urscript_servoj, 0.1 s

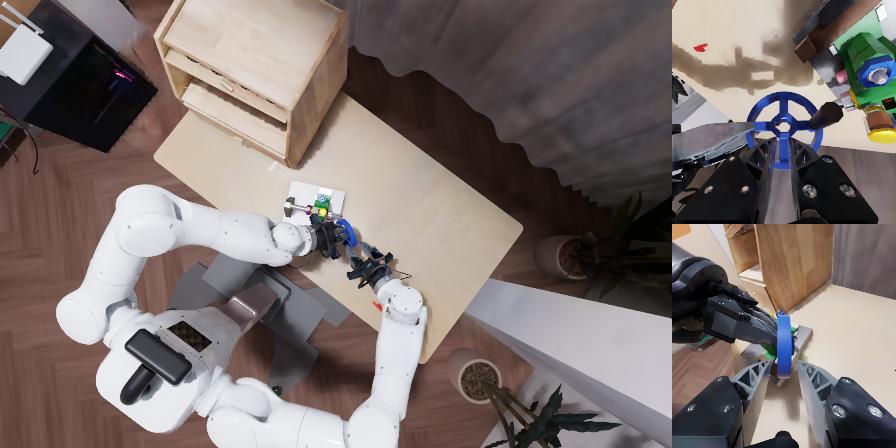R joints 28 -31 -64 -88 95 1 47, 448 -200 171, 21 79 -57, 82 -46 -34, 31. L joints -30 -93 49 -97 10 10 -16, 471 -149 181, 50 -45 -74, 39 88 -28, 12. Camera 429 -148 1280, 4 3 -100, 58 -81 0
servoj([0.4910, -0.5403, -1.1183, -1.5423, 1.6508, 0.0237, 0.8221]) # right
rq_move(162) # right
servoj([-0.5198, -1.6303, 0.8491, -1.6897, 0.1743, 0.1699, -0.2867]) # left
rq_move(220) # left

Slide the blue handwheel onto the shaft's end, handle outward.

servoj([0.4879, -0.5445, -1.1171, -1.5411, 1.6519, 0.0231, 0.8212]) # right
rq_move(177) # right
rq_move(255) # left
